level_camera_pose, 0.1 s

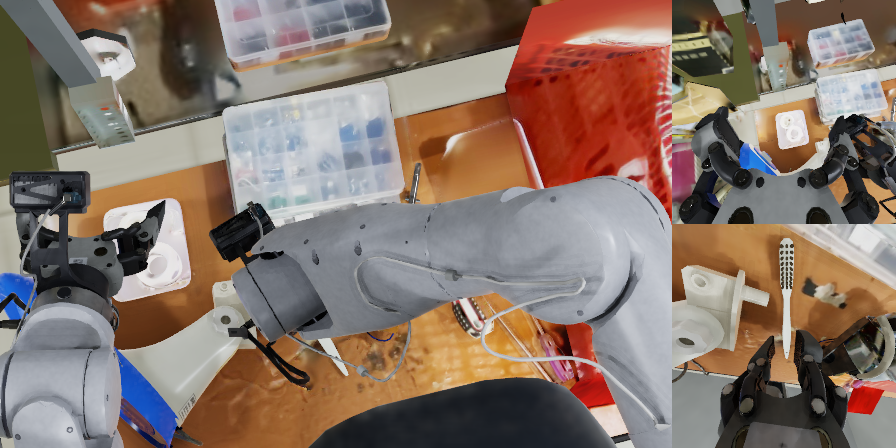R -38 1254 121, 0 100 0, 84 0 54, 27. L -245 1068 210, -3 61 79, 100 2 3, 121. Camera 1294, 0 98 18, 100 0 0
R491814280500600500584500554027 L439767303497561579600502503121

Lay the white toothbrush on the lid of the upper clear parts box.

R490816281500600500584500554028
